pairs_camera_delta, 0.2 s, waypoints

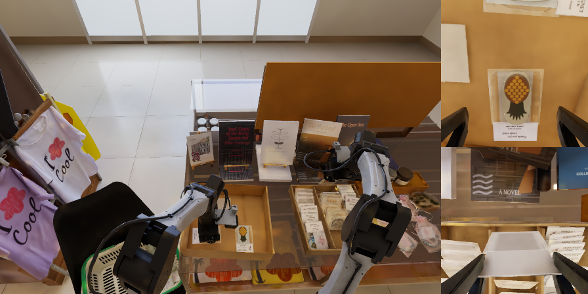R 435 114 896, -3 38 92, 100 -3 5, 60. L -33 296 846, 11 66 75, 7 74 -67, 84. Camera 876, 2 -67 -74

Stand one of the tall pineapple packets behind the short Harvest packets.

R: position x=+4 y=+7 z=-2 rotation rx=-0.2 ry=+0.6 rz=+1.5 grip=-7 | L: position x=-3 y=+13 z=+14 rotation rx=-0.5 ry=-1.1 rz=+0.9 grip=-1
